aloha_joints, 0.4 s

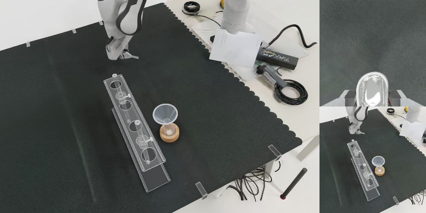R joints -3 30 -11 -124 15 148 64, 527 -135 79, -6 6 -100, -71 -70 0, 34. Camera 705 761 793, -22 -57 -79, -90 42 -6
[-0.054, 0.524, -0.188, -2.160, 0.267, 2.589, 1.120, 0.43]

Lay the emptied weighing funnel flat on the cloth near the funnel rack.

[0.083, 0.650, -0.200, -1.955, 0.339, 2.516, 1.521, 0.38]
